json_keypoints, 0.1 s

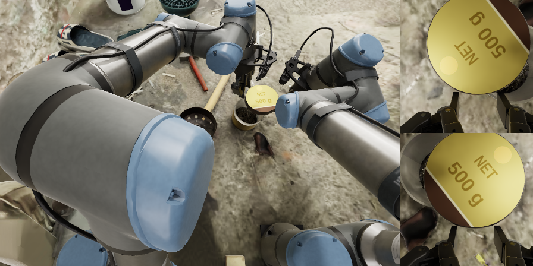R 448 -278 100, 12 22 -97, 87 -50 -1, 44. L 515 -158 97, -12 -22 -97, -87 49 0, 45. Camera 77 2 745, 39 0 -92, 0 -100 0
{"right": {"points": [433.6, -303.7, 216.6, 420.2, -261.6, 100.6, 475.6, -293.5, 100.2]}, "left": {"points": [529.7, -131.7, 212.8, 486.6, -142.2, 96.7, 543.2, -174.1, 96.8]}}

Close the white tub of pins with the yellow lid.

{"right": {"points": [433.9, -300.0, 218.1, 421.3, -257.1, 102.3, 476.8, -288.7, 102.1]}, "left": {"points": [526.0, -133.6, 214.5, 482.7, -145.1, 98.6, 538.5, -177.0, 98.8]}}
